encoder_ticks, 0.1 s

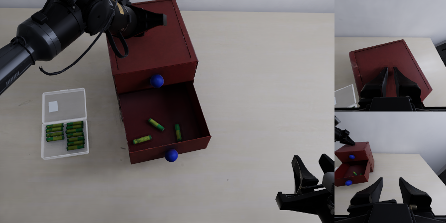R joints 6 14 -19 -3 36 3, 175 -288 243, 91 7 -42, 8 -100 1, 41. L joints -29 115 -101 -2 41 -26, 475 29 231, 58 -33 -75, -15 -94 30, 16. Camera 14 -19 722, 46 -3 -89, 3 -100 5
2121,2206,1833,2013,2453,2082,41,1715,3352,900,2025,2510,1757,16

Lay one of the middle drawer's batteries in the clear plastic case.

2123,2209,1824,2009,2443,2089,42,1707,3337,878,2027,2529,1759,21
